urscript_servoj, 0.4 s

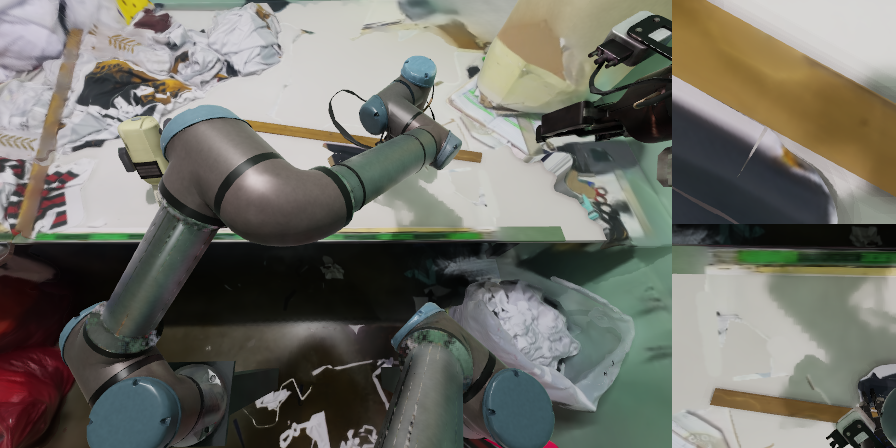R joints 45 -126 110 -94 -70 -41, 378 -361 433, 48 0 -88, 0 100 1, 87. L joints 43 -36 57 -112 -89 116, 649 -203 25, 0 0 -100, 31 -95 0, 10. Camera 77 -1 771, 42 -3 -91, -2 -100 2
servoj([0.7900, -2.1924, 1.9137, -1.6453, -1.2250, -0.7100]) # right
rq_move(2) # right
servoj([0.7457, -0.6260, 0.9976, -1.9467, -1.5619, 2.0192]) # left
rq_move(227) # left

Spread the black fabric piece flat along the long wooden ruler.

rq_move(0) # right
servoj([0.7465, -0.6396, 0.9806, -1.9152, -1.5619, 2.0149]) # left
rq_move(158) # left
